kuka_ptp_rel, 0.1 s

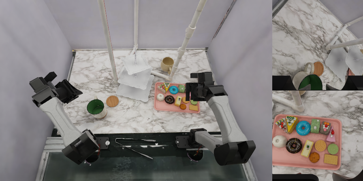R joints 4 60 58 -59 3 4, 214 -296 162, 48 -2 -88, -2 -100 1, 67. L joints 40 61 69 -70 38 -2, 211 344 243, 68 -23 -69, 31 -77 56, 32. Camera -167 42 961, 49 -1 -87, -1 -100 0

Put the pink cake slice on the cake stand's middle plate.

R: PTP_REL {A1 -1.61, A2 -2.42, A3 -4.93, A4 5.46, A5 -0.51, A6 -0.65}
R: GRIP(55.0)
